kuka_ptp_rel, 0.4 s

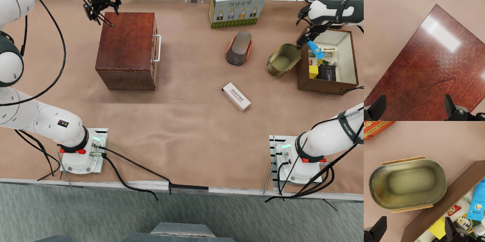R joints 28 -2 -30 -134 -2 131 -38, 494 -548 195, -2 -1 -100, 60 -80 -1, 88. L joints -16 -8 0 -120 -2 110 -54, 488 382 331, 0 0 -100, 63 -77 0, 88. Camera -248 27 1080, 34 2 -94, 4 -100 0

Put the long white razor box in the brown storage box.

R: PTP_REL {A1 1.39, A2 -4.86, A3 3.39, A4 -5.30, A5 -2.25, A6 0.79, A7 6.21}
R: GRIP(88.4)
L: GRIP(88.3)
